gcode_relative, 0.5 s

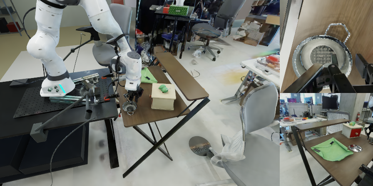R 461 -210 40, -2 2 -100, 93 37 -1, 35. Camera 352 -908 733, 16 74 -66, 98 -21 0

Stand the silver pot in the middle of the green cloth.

G91 G1 X-0.3 Y0.3 Z-2.7 A0.0 B0.0 C0.0 S35.1
